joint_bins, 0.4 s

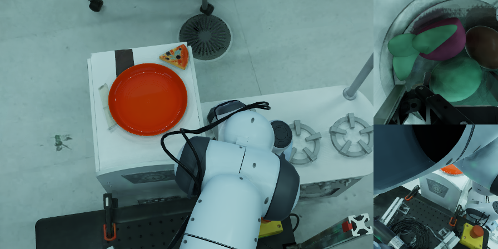R joints -24 85 0 -81 53 168 -11, 515 -244 -395, 16 14 -98, 89 41 21, 75. Camera 98 -22 1068, 34 -4 -94, -11 -99 0

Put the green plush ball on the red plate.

127 128 130 127 129 131 126 55
